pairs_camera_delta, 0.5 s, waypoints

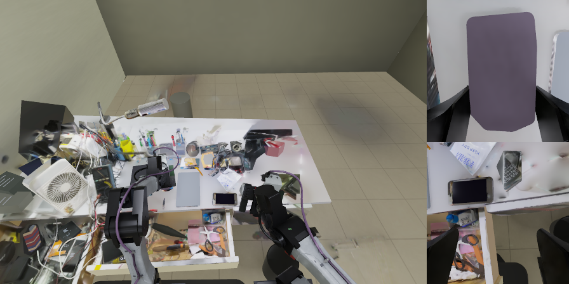R 154 224 757, -6 -21 98, 98 19 10, 86. L -238 204 1003, -1 7 100, 99 -12 2, 66. Camera 886, -1 -69 -73

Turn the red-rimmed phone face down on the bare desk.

R: position x=+32 y=-5 z=+18 rotation rx=-5.2 ry=+5.3 rz=-11.9 grip=+1 | L: position x=-6 y=+6 z=+7 rotation rx=+0.4 ry=-2.7 rz=+1.6 grip=-41
